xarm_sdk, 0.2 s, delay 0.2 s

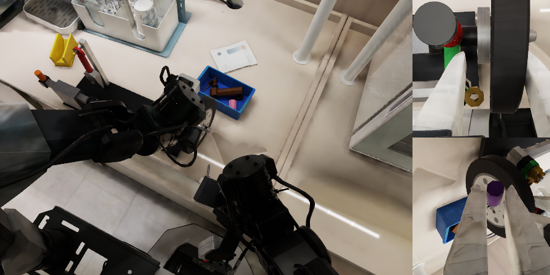R 265 67 153, 26 60 -75, -17 80 58, 12. L 368 170 142, 57 -1 -82, -3 -100 -1, 44. Camera 145 13 695, 35 17 -92, 44 -90 0
right.set_servo_cartesian([264.6, 66.7, 152.8, 142.4, 18.1, 178.6])
right.set_gripper_position(101)
left.set_servo_cartesian([368.3, 169.9, 142.2, -179.3, -34.9, -2.3])
left.set_gripper_position(379)

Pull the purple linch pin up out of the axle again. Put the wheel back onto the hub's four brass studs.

right.set_servo_cartesian([301.8, 83.2, 148.6, 135.8, -3.2, 159.1])
right.set_gripper_position(0)
left.set_servo_cartesian([344.1, 162.6, 170.7, -180.2, -34.2, -3.1])
left.set_gripper_position(386)
